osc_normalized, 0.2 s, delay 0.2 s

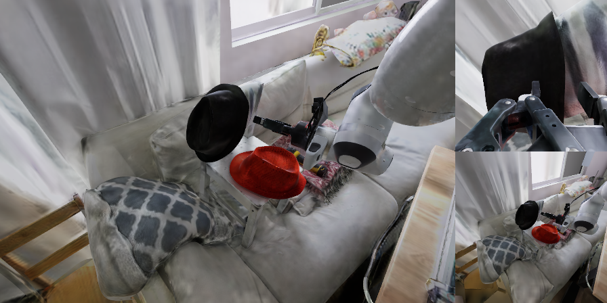R 599 94 436, 99 15 3, 14 -77 -63, 42. Camera 262 567 847, 53 -51 -68, -73 -68 -6

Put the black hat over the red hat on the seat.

[0.048, 0.009, -0.003, 0.000, 0.000, 0.000, 0.00]
